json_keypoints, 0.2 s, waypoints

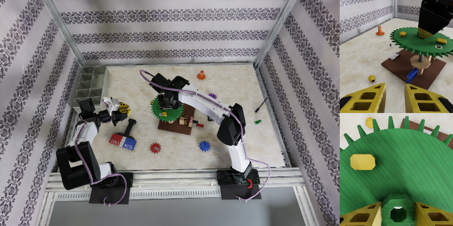R 319 29 171, 31 11 -94, 12 -99 -8, 30. L 295 221 185, 46 -87 -20, -88 -47 1, 17. Camera -177 22 957, 50 0 -87, -2 -100 -1
{"right": {"points": [282.2, 15.5, 284.4, 316.4, 53.7, 173.0, 322.5, 4.5, 169.1]}, "left": {"points": [240.2, 324.8, 209.6, 279.1, 212.4, 185.3, 311.4, 229.6, 185.1]}}

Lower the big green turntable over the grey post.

{"right": {"points": [282.5, 11.4, 266.9, 312.1, 33.7, 151.2, 316.5, -4.2, 151.3]}, "left": {"points": [240.2, 324.3, 210.3, 279.3, 212.2, 185.3, 311.2, 229.2, 185.2]}}
